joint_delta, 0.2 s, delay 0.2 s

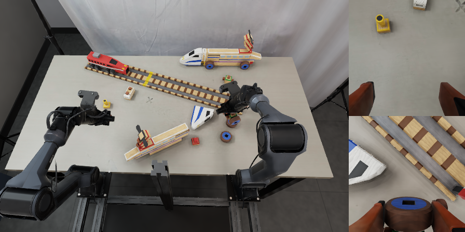R joints -5 90 -48 11 37 -29, 316 -263 99, 31 10 -94, 39 -92 3, 51. L joints -5 57 -36 -3 46 5, 230 277 162, 49 -5 -87, -11 -99 -1, 70. Camera -192 -49 903, 50 3 -86, 3 -100 -2

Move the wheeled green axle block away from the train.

R420445586485477527487 L500500500500500500501
